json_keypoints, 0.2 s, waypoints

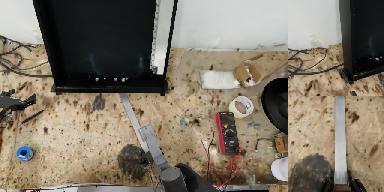R 298 -106 21, 51 18 -84, 37 -93 3, 26. L 464 330 152, 77 -21 -60, -26 -97 0, 70. Camera 137 -17 860, 42 -9 -90, -3 -100 9
{"right": {"points": [237.6, -127.8, 121.9, 289.8, -84.8, 20.1, 306.9, -127.4, 21.2]}, "left": {"points": [371.2, 354.8, 223.9, 451.9, 286.3, 151.6, 475.4, 373.6, 151.6]}}

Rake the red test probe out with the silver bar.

{"right": {"points": [226.4, -106.1, 121.1, 291.7, -92.7, 20.8, 292.8, -112.6, 20.8]}}
